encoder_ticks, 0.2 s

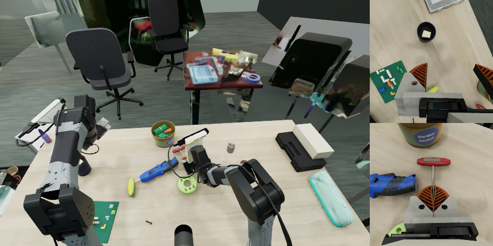R joints 24 110 54 17 -1 -2, 452 -38 31, 69 35 -63, 45 -89 1, 4. L joints 7 106 114 -75 -16 -50, 414 353 241, 33 33 -88, 85 -51 13, 107. Camera -69 -7 831, 70 -3 -71, -6 -100 -1
2324,3304,2659,2247,2035,2028,4,2132,3257,3346,1191,1863,1476,107

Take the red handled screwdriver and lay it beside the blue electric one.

2317,3305,2644,2254,2029,2031,0,2132,3257,3346,1191,1863,1476,108
